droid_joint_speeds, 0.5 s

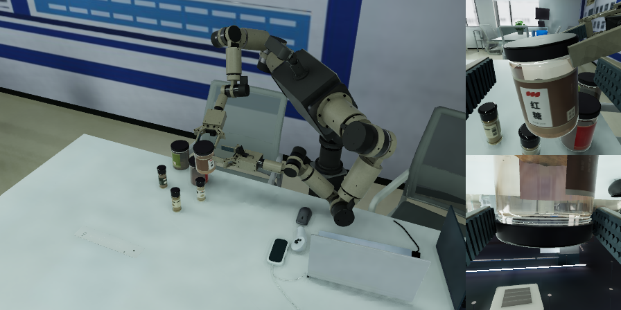R joints 51 103 121 87 151 39 -14, 490 28 254, 55 76 -35, -81 59 0, 72. L joints 30 90 114 109 147 43 14, 459 86 249, 72 -70 0, -70 -72 0, 75. Camera 927 1531 1276, -29 -77 -56, -94 35 0

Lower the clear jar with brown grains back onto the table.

[-0.03, 0.00, -0.01, 0.02, -0.01, 0.08, -0.02, 0.58, -0.01, 0.06, 0.00, -0.20, -0.08, -0.13, 0.17, 0.00]
